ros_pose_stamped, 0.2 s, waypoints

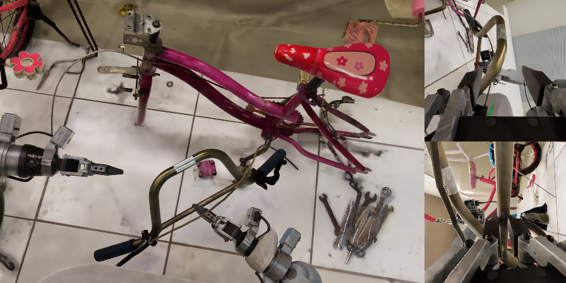R 283 55 256, 41 90 13, 6 12 -99, 11. L 307 222 374, 12 -97 -22, -19 -24 95, 52. Camera 109 -14 1196, 34 6 -94, 18 -98 0
right_pose: {position: {x: 0.2831, y: 0.0545, z: 0.2557}, orientation: {x: -0.643, y: 0.139, z: -0.159, w: 0.736}}
right_gripper: {position: 0.0114}
left_pose: {position: {x: 0.3065, y: 0.2221, z: 0.3736}, orientation: {x: 0.781, y: -0.040, z: 0.106, w: 0.614}}
left_gripper: {position: 0.0520}

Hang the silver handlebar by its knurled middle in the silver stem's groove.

right_pose: {position: {x: 0.2883, y: 0.0602, z: 0.2798}, orientation: {x: -0.604, y: 0.081, z: -0.181, w: 0.772}}
right_gripper: {position: 0.0003}
left_pose: {position: {x: 0.2932, y: 0.2149, z: 0.3953}, orientation: {x: 0.767, y: -0.038, z: 0.081, w: 0.636}}
left_gripper: {position: 0.0509}
